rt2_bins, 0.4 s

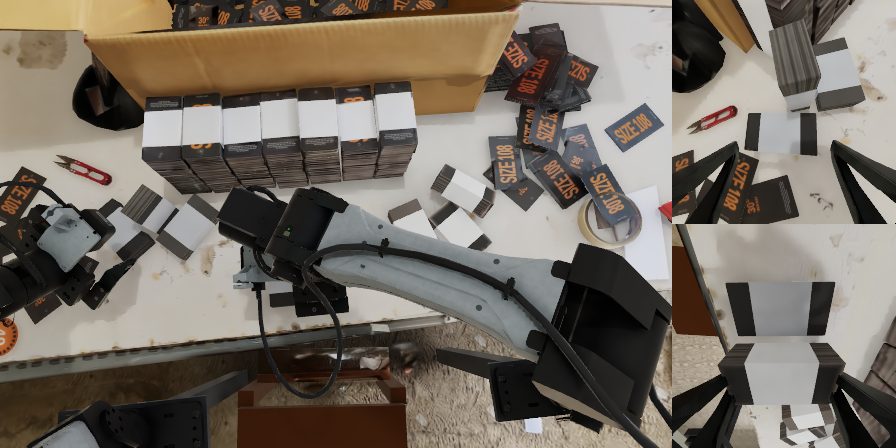R 200 24 59, 0 -1 -100, 100 -1 0, 89. L 274 335 58, 51 -37 -78, -75 -64 -18, 97. Camera 115 10 707, 22 -2 -97, -11 -99 0

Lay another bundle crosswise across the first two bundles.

0 128 128 112 128 128 128 60 135 132 120 128 128 128 0
